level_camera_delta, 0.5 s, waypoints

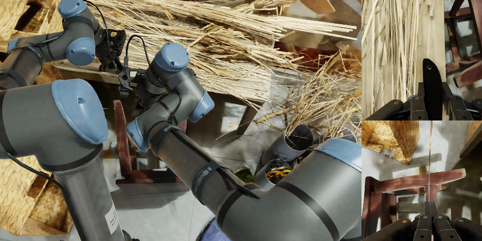R -143 922 417, -42 91 -2, -4 0 100, 1. L -228 989 604, 25 97 -5, -19 0 -98, 24. Camera 1010, 0 93 37, 100 0 0

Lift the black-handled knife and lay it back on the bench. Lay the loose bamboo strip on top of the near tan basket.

R500500500500500500499 L501488500500500501515
